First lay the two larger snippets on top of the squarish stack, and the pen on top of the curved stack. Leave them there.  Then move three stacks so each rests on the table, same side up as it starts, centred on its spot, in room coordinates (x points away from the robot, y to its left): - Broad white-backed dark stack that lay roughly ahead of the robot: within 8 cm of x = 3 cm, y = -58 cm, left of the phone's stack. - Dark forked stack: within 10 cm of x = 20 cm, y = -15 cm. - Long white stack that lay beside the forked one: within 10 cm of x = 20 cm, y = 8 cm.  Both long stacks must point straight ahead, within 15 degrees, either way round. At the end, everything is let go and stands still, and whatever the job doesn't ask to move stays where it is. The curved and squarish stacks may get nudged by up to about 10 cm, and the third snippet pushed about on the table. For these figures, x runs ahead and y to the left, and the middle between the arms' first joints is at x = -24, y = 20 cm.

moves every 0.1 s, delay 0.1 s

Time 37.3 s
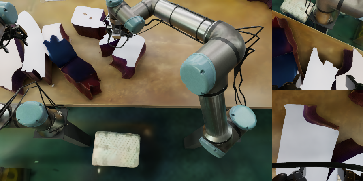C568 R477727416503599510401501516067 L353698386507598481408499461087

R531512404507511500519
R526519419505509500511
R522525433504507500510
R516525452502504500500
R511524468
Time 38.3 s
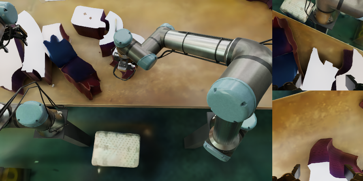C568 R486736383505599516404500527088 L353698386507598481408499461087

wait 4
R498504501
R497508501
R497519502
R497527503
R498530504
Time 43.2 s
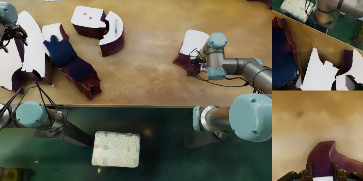C568 R588748386504599517402500521041 L353698386507598481408499461087

R593499496500497500490
R593499493500497500490
R593499491501497500490
R592498487
R592498485501497500490
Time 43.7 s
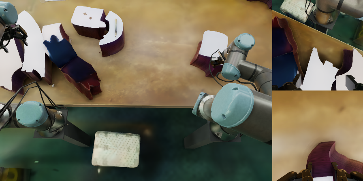C568 R616748384503599516402500518041 L353698386507598481408499461087

R591498481
R590498478
R589499473500498500490
R589499470500498500490
R588499466
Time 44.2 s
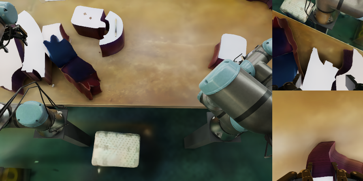C568 R643748377503599517401500515041 L353698386507598481408499461087

R587499463500498500490
R585499458
R583499455
R580499451500498499490
R578499449
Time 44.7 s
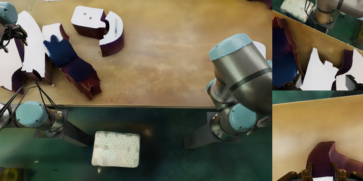C568 R668748365502599517401500513041 L353698386507598481408499461087

R571499449
R566499450
R555499456
R547500461
R535500470
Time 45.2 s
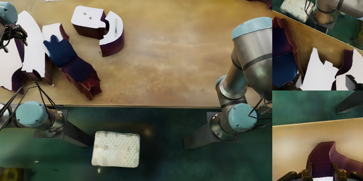C568 R688748350503599517401501512041 L353698386507598481408499461087

R526501477
R516500485
R509500491
R505500495
R503500497
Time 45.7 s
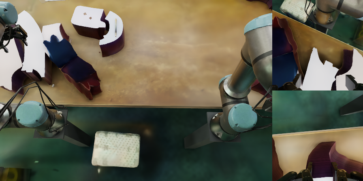C568 R695748343503598517401501512041 L353698386507598481408499461087

R502500498
hold
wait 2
R501499500500500500529
R501499500500500500529
R501499500500500500529
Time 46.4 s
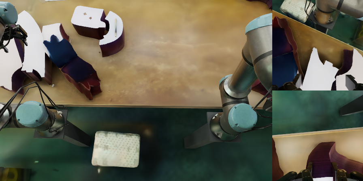C568 R696748343503599517401501512041 L353698386507598481408499461087

R501499500500500500529
R500493499500500500526
R500485498500500500511
R500466494500500500510
R500448491500500500510
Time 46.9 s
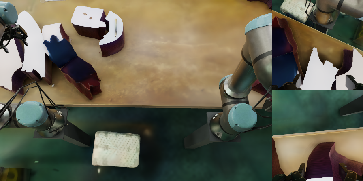C568 R696747343502599517401500512071 L353698386507598481408499461087

R495437493500500500515
R489432495500500500515
R476441506499498500509
R464451516498495499508
R445467532496492499500
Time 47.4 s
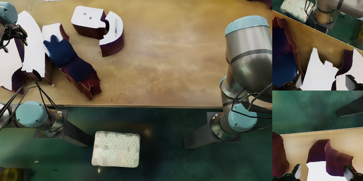C568 R693730341502599517401500512087 L353698386507598481408499461087

R430480545495490499500
R417490555494488499500
R408496561494487499500
R403500563493487499500
R400501564493486499500
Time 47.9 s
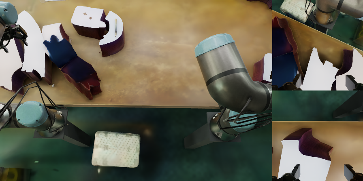C568 R673724356501599512400501501087 L353698386507598481408499461087

R397501559493486499500
R394501555493485499500
R391501548493485499500
R388501541492485499500
R384501533494485499500
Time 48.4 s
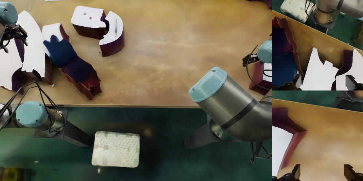C568 R643724375500600504401500486087 L353698386507598481408499461087

R381501525496486499500
R379501517498487499500
R378501510499488499500
R378501503500488499500
R377501497500489500500
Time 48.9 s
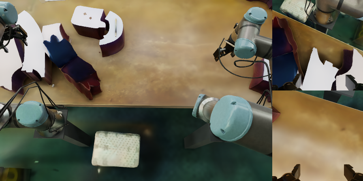C568 R608725384500600500404500472087 L353698386507598481408499461087

R377501490500489500500
R377501485500489500500
R378501480500489500500
R378501477500489500500
R379501474500489500500
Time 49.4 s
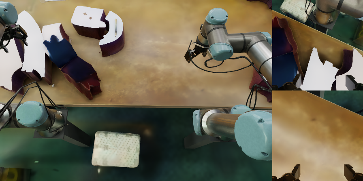C568 R571725383500600500408500461087 L353698386507598481408499461087

R379501473500489500500
R379501472501489500500
R379501472501489500500
R378501472501489500500
R379502471500489500500
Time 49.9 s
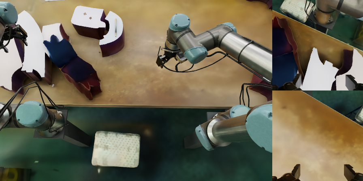C568 R535725377500600500413500451087 L353698386507598481408499461087

R379502471500489500500
R379502471500489500500
R379502471500489500500
R379502471500489500500
R379502471500489500500
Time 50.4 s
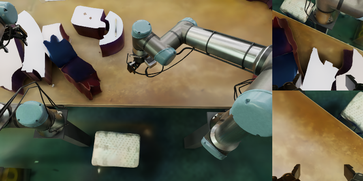C568 R498726371501600500419500441087 L353698386507598481408499461087

R379502471500489500500
R380503471500489500500
R381504471500489500500
R391513474500491500500
R401521476500492500500
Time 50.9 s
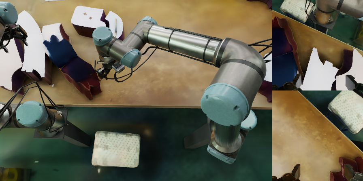C568 R462727364501600500426500432087 L353698386507598481408499461087

R419531480500494500500
R435538484500496500500
R454535488
R468531492
R480521495
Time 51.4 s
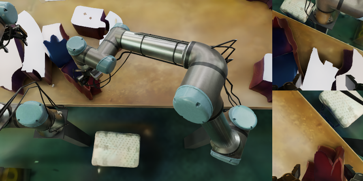C568 R438735360501600500430501428087 L353698386507598481408499461087

R488513497
R493507498
R496503498
R498501499
hold
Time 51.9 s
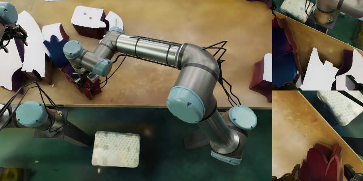C568 R434740359501600500431501428087 L353698386507598481408499461087

hold
R501498500
R501498500
R501498500
R501498500
R501498500
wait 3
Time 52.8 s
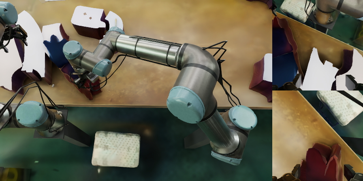C568 R434739359501600500431500428087 L353698386507598481408499461087

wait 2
R497506498
R494511496
R492521494
R490530492
R491535494
R494539495
R496535497
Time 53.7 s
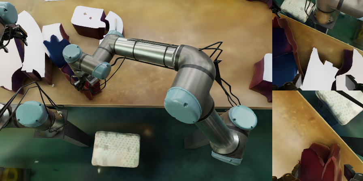C568 R432745358500600500431500428087 L353698386507598481408499461087

R498529498
R499520498
R499513498
R500509499500500500460
R500506499500500500460
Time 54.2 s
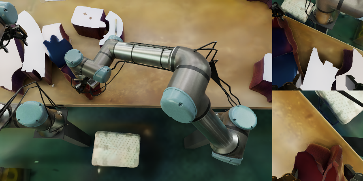C568 R431752357500600500431500428087 L353698386507598481408499461087

R500505499500500500460
R500504499
R501504499500500500460
R501503500500500499460
R501503500500500499460
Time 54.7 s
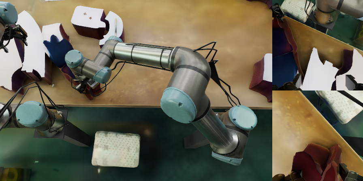C568 R431753357500600500431500428072 L353698386507598481408499461087

R501503500500500499460
R501503500
R501503500
R501503500
R501503500
R501503500
R501502500
R501502500
R501502500
R501502500
R504501500
R508499500500499500490
R518498501500497500490
R527497502500495499490
R541497504500491499490
R553499505500489499490
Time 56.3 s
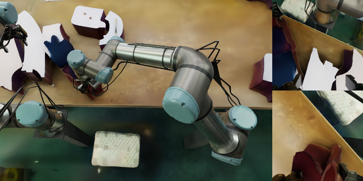C568 R434752357500600500432500426071 L353698386507598481408499461087

R566499507500486499490
R577499508500484500490
R584499509500482500490
R589499510500481500490
R591500511500481500490
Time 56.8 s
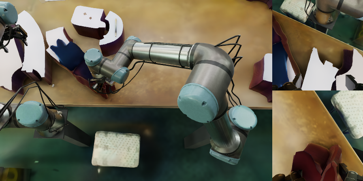C568 R454752358500600500444500417071 L353698386507598481408499461087

R592500512500480500490
R592500514500480500490
R592500516500480500490
R592500518500481500490
R592500520500481500490
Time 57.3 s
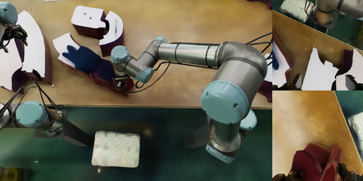C568 R482752361500600500462500407070 L353698386507598481408499461087

R591500522500481500490
R591500524500481500490
R590500526500481500490
R589500528500481500490
R588500531500481500490
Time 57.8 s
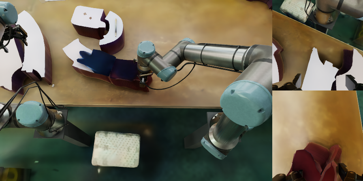C568 R509752367500600500482500402069 L353698386507598481408499461087

R588500533500481500490
R587500535500481500490
R586500537500481500490
R584500540500480500490
R583500543500480500490
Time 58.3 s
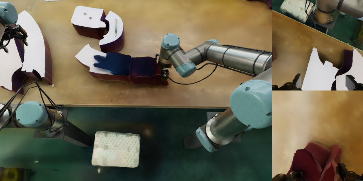C568 R536752377500600500502500400069 L353698386507598481408499461087

R582500546500480500490
R581500548500480500490
R579500550500481499490
R578500552500480499490
R576500555500480499490
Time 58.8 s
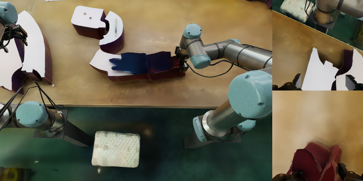C568 R562752391500600500524500403069 L353698386507598481408499461087

R575500558500479500490
R573500562500479500490
R571500564500478500490
R567500567500477500490
R564500570500477500490
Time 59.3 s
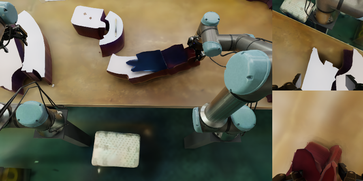C568 R584752408500600500545500411069 L353698386507598481408499461087

R560500573500475500490
R556500576500474500490
R550500579501472500490
R544500581501471500490
R536500581501470500490
